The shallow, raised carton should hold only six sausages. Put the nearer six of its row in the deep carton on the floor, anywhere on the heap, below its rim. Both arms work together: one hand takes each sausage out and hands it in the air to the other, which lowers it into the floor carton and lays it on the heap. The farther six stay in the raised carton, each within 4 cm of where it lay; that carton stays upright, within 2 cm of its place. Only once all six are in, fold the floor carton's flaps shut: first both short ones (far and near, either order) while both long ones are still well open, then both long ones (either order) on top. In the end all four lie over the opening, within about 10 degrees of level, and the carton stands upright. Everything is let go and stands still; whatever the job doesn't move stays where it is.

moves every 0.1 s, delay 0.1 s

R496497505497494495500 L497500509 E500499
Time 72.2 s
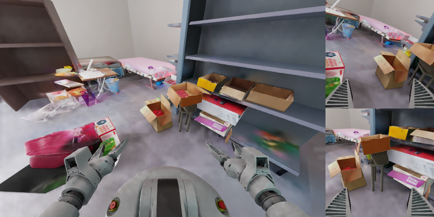C536 R571612330499536593600501501119e551564168 L439608332500535594595471511119e451563167 E500536

R491494510494488491495 L493501519
R488489514494485489490 L493500525500500500492e474535518
R487488515494485489492 L494498526501500500492e468533520
R486488516494485489492 L496500525501501500491
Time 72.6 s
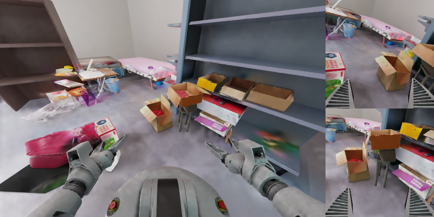C536 R568611334488546588597488519109e564575175 L435609339499535594595471511110e446572172 E500536

R486487516494485489494 L494501525
R486487517494485489491 L493501525500501500493e482530526
R487488516494484487494e592525589 L493500526e480528527
R489488516494483485491e576519605 L494500526500501501493
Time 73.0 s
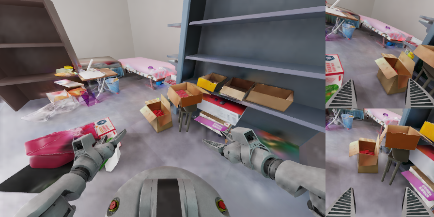C536 R561608338477557579589480540096e592587198 L432609349500535594595471511101e439584181 E500536

R493486519495484485495 L493500526
R494486519495485486492e579452586 L493501525501500499493
R496486519494485486494e570435578 L494501525
R496487519493484485491e557425573 L495503525500499498492
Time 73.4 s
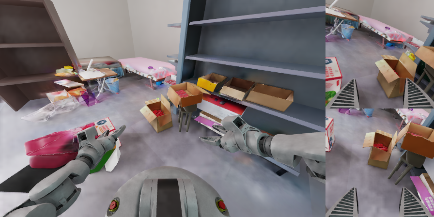C536 R556606342471568567574472561085e617579229 L430610358500534594595470510092e436593192 E500536

R497483522495485485494 L497503526500499497495
R493487518495485486491 L499503526501499496491
R492488516494485487494 L499503526502498495494
R493488517494485487492 L502505525502498493491
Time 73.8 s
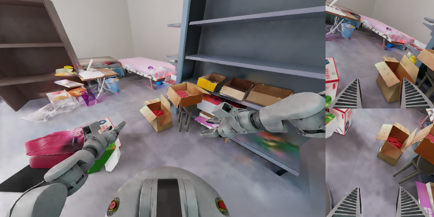C536 R553602348471579553554467578072e630556251 L429612368500534594593466512079e436600202 E500536

R493488517495485487495 L503504525502497492494
R493476524496484487491e491485570 L504504523502497492492
R491469529496481484494e487476578 L505504520503497492495e505507515
R487464531494477482491e481466587 L506504518503497492493e504505511
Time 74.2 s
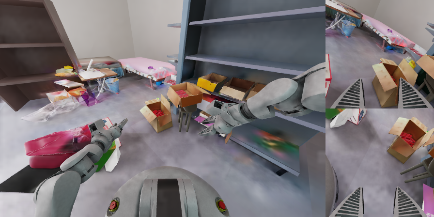C536 R552606349472586543542470586061e630547263 L430614377501531595588455514068e439604210 E500536

R484460532493474479494e475457591 L505505516502497492495
R482457533491471476491e470443593 L506504515502497492493
R484454533491469473494e465430592 L507504514502496492500
R488454533491467469491e461418588 L507505513502496491494e503503507
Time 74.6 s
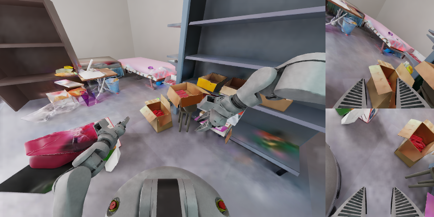C536 R546605353470589534530475592050e627547275 L433616382500529596584447516060e442605214 E500536

R494454533491466467495e457409582 L506506512502497492500e499502506
R503456533492467465492e453401572 L505506512502497493494
R511458534493468464494e450393560 L507505512502497492500
R519462530497477470500e461408539 L505502508502498494500e497501504
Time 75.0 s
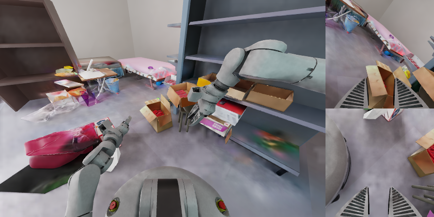C536 R537601357477596516499483599039e618534294 L435619386499527596577438518052e443606217 E500536

R518463531500482476494e463421527 L505501507502498495500e492500503
R504466528501487485494e468441517 L502504506501498496500
R493479517499490492500 L503505506501498496500
R494490508499494496500 L502501505501499497500
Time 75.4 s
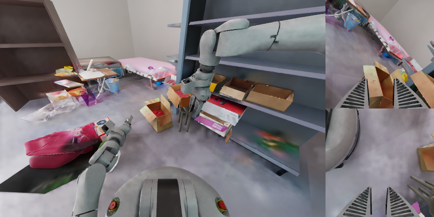C536 R541591366502600509472492596031e605509305 L437621389499525597571432518051e443607218 E500536

R495495504498495497495 L503500504501499497492e493500503
R497497503497495496495e485480503 L502500504501499497492e491500503
R496494505498495496500e483479503 L500502503
R495493507500495497500 L501502503500499498500
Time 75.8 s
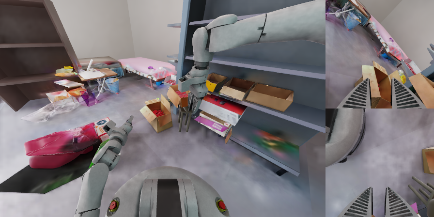C536 R540590367506600505466497594025e599503307 L438621391499524597569430518042e442607219 E500536

R495495506499495497500 L502502504500499497500
R497497504498495496500e483484503 L503502504501499497500e495500503
R497496503499496497500 L502501503e493500502
R497495504 L498501501
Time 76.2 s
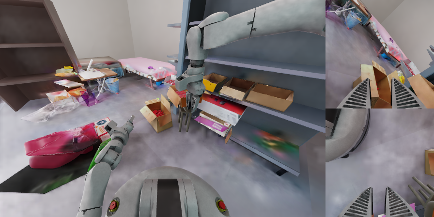C536 R539589369510599504460500592025e594498308 L439622392498523597566427518042e442607220 E500536

R499499501
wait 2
B505500499
B510500498
B515501497
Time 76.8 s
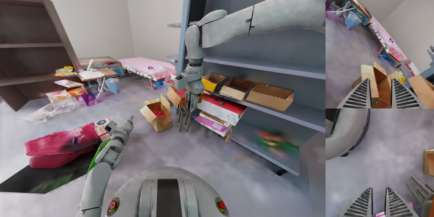C536 R539588369510599504460500592025e593497308 L439622392498523597566427518042e441607221 E500536

B519501497
B521501497
B522501496
B522501496
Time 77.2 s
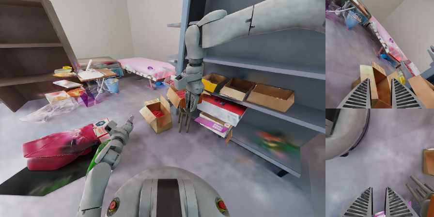C535 R541587370510599504460500592025e595496308 L441621394499523597566427518042e442606222 E500536

B522502496
B522502496
B522502497
B522502497
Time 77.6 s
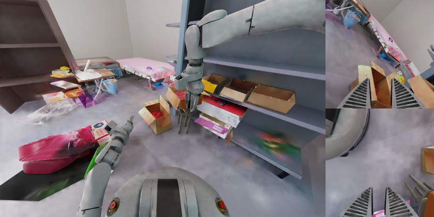C537 R541590368510599504461500592025e595498306 L441623392499523597566427518042e441608220 E500536

B522503496
B522503496
B522503496
B522503497
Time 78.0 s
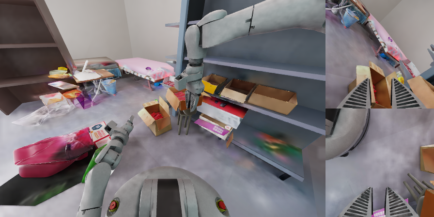C536 R537585368510599504460500592025e592494306 L438619391499523597566427518042e439604220 E500536

B522503497
B522503496
B522503496
B522503496
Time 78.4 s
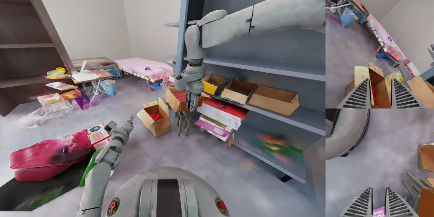C536 R541589368510599504459500591025e595497307 L441622391498523597566427519042e443608219 E500536

B522503496
B522503497
B522503497
B522503496
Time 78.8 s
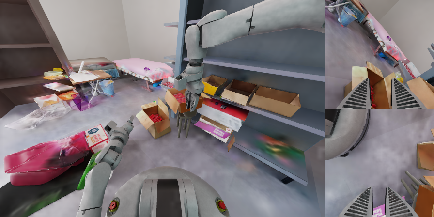C535 R540587368510599504460500592025e594496306 L440621391499523597566427518042e441606220 E500536

B522502496
B522502496
B522502497
B522503497
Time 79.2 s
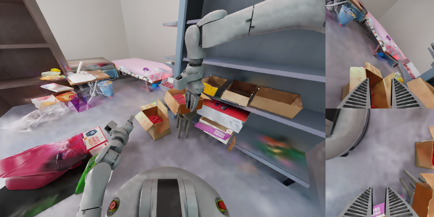C536 R543586370510599504460500592025e597495309 L443619393498523597566427518042e444605222 E500536

B522503496
B522503496
B522503496
B522503496
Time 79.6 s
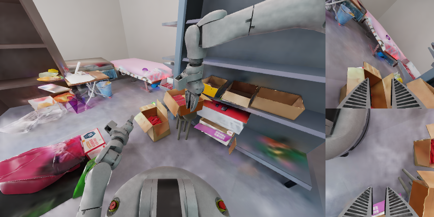C536 R540586368510599504461500592025e594495306 L440619392499523597566427518042e440605221 E500536

B521503497
B521503497
B521503497
B522502496
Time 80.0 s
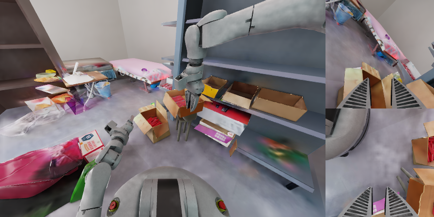C535 R540587370510599504462500592025e594495307 L441620395500523597567427517042e439606223 E500536

B522502496
B522502496
B522502496
B522502496
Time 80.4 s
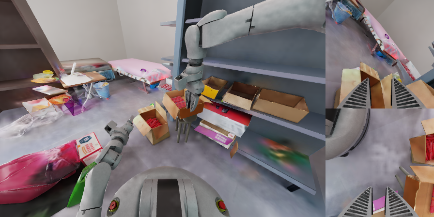C536 R541590367510599504459500591025e596499306 L441624389497523597566427519042e444609217 E500536

B522502497
B522502497
B522502496
B522502496
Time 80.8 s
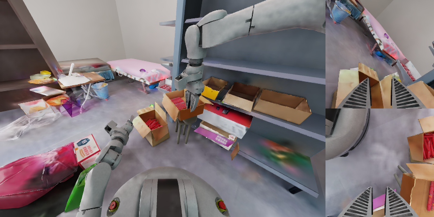C536 R538587372510599504460500591025e592495311 L438620395498523597566427519042e440606223 E500536

B522502496
B522502496
B522502497
B522502497
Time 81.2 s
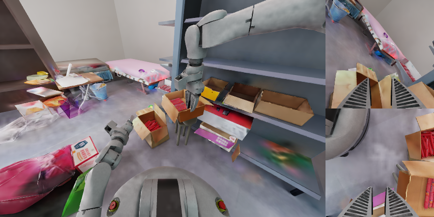C536 R541589368510599504461500592025e595498306 L442623392499523597566427518042e442608220 E500536

B522502496
B522501496
B522501496
B522501497
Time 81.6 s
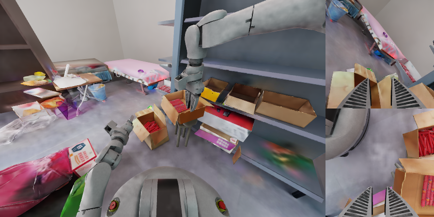C535 R540586369510599504460500592025e594495308 L440620393498523597566427518042e442605221 E500536

B522501497
B522501496
B522501496
B522500496
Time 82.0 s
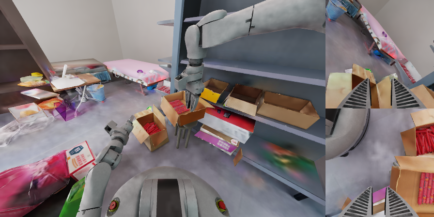C536 R538589369510599504460500592025e592498308 L438623393499523597566427518042e440608221 E500536

B522500496
B522500497
B522500497
B522500496
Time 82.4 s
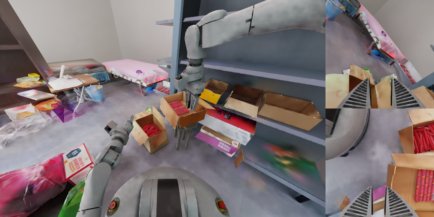C536 R540588370510599504460500592025e594496308 L440621393499523597566427518042e441607222 E500536

B522500496
B522499496
B522499496
B522499497
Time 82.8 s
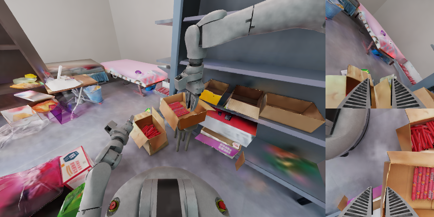C536 R539588369510599504460500592025e593497308 L439622393499523597566427518042e440607221 E500536

B522499497
B522500496
B522500496
B522500496
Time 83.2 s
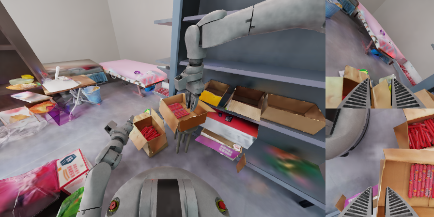C536 R546588370510599504459500591025e601497310 L446621393498523597566427519042e449607221 E500536

B522500497
B523499497
B523499496
B523499496
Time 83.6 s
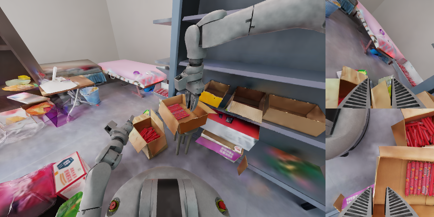C535 R541588371510599504459500591025e595496310 L441621394498523597566427519042e443607222 E500536

B522499496
B522499496
B522500496
B522500497
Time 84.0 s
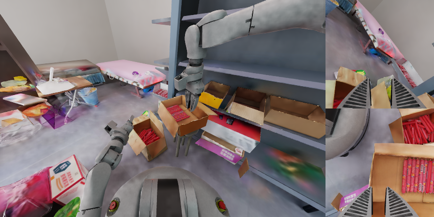C536 R540588369510599504460500592025e594496308 L440621392498523597566427518042e441606220 E500536

B522500497
B522500497
B522499496
B522499496
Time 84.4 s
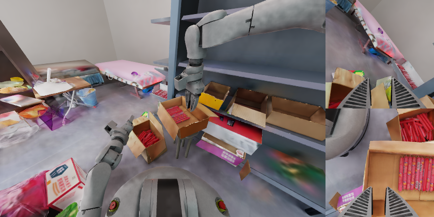C535 R542584365510599504461500592025e596492303 L443617389499523597566427518042e442603217 E500536

B522499496
B522499496
B522499496
B523500497
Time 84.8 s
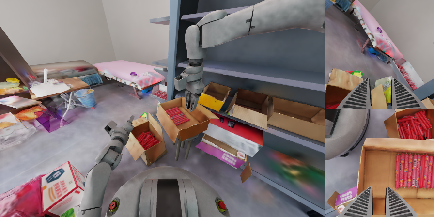C535 R536585372510599504458500591025e591493312 L436618394497523597566427519042e440604223 E500536

B523500497
B523500497
B522500496
B522499496
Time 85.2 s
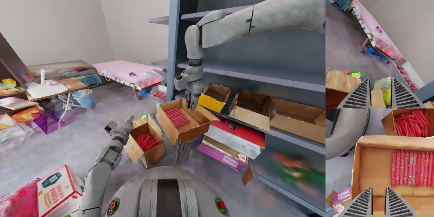C536 R540585369510599504461500592025e593493307 L440618393499523597566427518042e440604222 E500536

B522499496
B522499496
B522499496
B522500497
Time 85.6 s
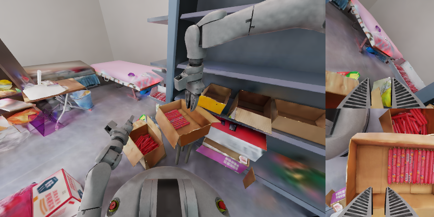C535 R540590369510599504459500591025e595499308 L441624391498523597566427519042e443609219 E500536

B522500497
B522500497
B522500496
B518499497
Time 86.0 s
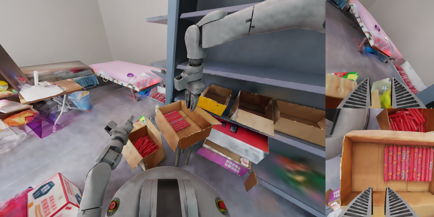C536 R542585369510599504460500592025e596493307 L442618392499523597566427518042e443604220 E500536

B513499498
B508499499
hold
hold
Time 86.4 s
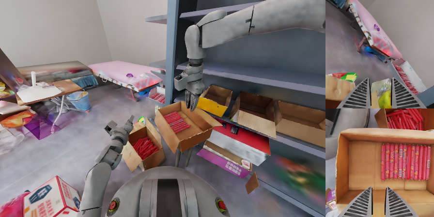C536 R540588367510599504460500592025e595497306 L440621390498523597566427518042e442606219 E500536

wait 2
R500514502
R501529503
R502532502
R503533502499501500500e495503504
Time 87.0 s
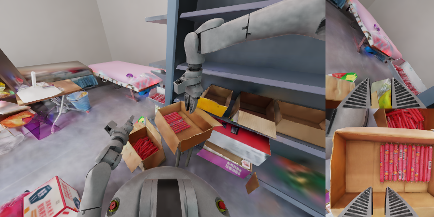C536 R540594368510599505459500591025e595498307 L440621390498523597566427518042e442606219 E500536

R503536503e494502504
R500527504
R500529503
R501533503
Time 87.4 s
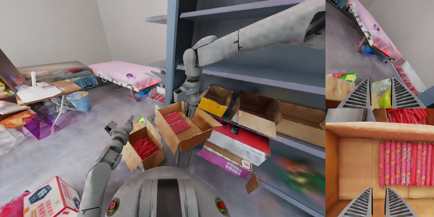C536 R541608369510599504460500592025e593501309 L440621390498523597566427518042e442606219 E500536

R503531503
R502519502e494502503
R502515502500501499500e494500503
R499512503
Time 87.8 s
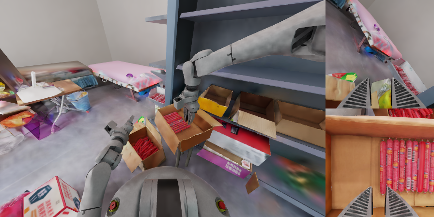C536 R541617370510599504460501592025e592505310 L440621390498523597566427518042e442606219 E500536

R500514502
R502513502
R503511502
R503509502
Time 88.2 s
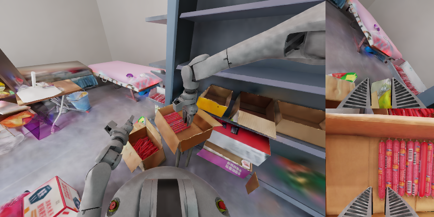C536 R541621370510599503460501592025e591506311 L440621390498523597566427518042e442606219 E500536

R503507502
R503506503
R503506503e497498501
R502507502e497498501
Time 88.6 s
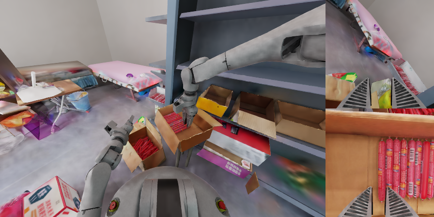C536 R542624370511599503461501592025e591508312 L440621390498523597566427518042e442606219 E500536

R499504502
R500502502
hold
hold
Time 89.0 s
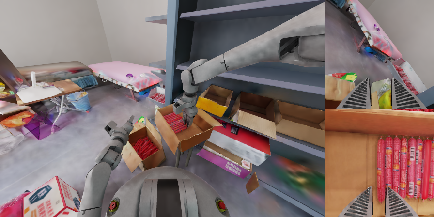C536 R542625371511599504461501592025e590508312 L440621390498523597566427518042e442606219 E500536

hold
R501503500
R501504499
R501505499
R502506499
R502506498
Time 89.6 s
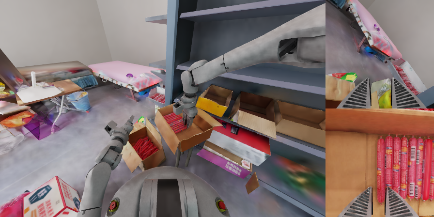C536 R542627371510599504461501592025e590508312 L440621390498523597566427518042e442606219 E500536

R502505499
R502504499
R502505500
R502504500
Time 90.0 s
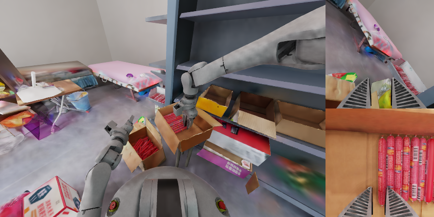C536 R542629371510599504461501592025e590509312 L440621390498523597566427518042e442606219 E500536

R502504500
R502503501
R502504500
R500500500
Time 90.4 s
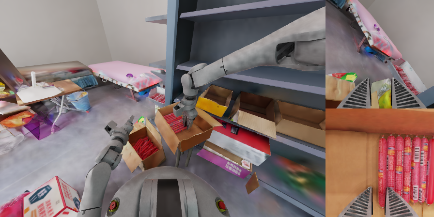C536 R542629371510599504460501592025e590510313 L440621390498523597566427518042e442606219 E500536

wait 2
R501498500
R501497500
R501498500
hold
R501499497
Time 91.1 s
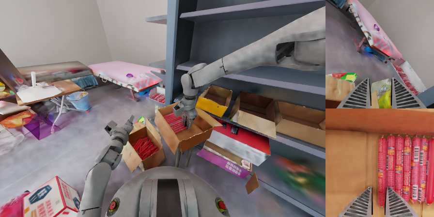C536 R542629371510599504460501592025e590509312 L440621390498523597566427518042e442606219 E500536

R503499494
R505498492
R506498491
R503499497
